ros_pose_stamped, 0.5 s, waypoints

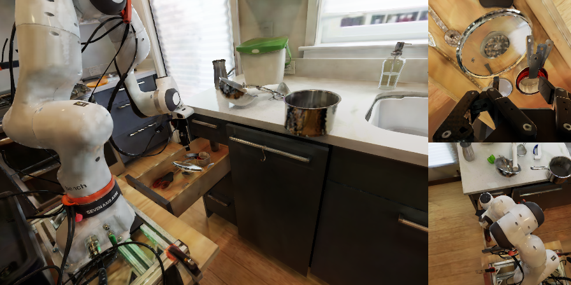R 464 158 -154, 7 -8 -99, 67 74 -2, 58. Camera -87 -569 366, 62 61 -50, 64 -76 -13
pose: {position: {x: 0.4635, y: 0.1580, z: -0.1543}, orientation: {x: 0.361, y: 0.931, z: -0.026, w: 0.045}}
gripper: {position: 0.0575}

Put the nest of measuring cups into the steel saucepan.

pose: {position: {x: 0.4991, y: 0.2019, z: -0.2093}, orientation: {x: 0.430, y: 0.899, z: -0.041, w: 0.078}}
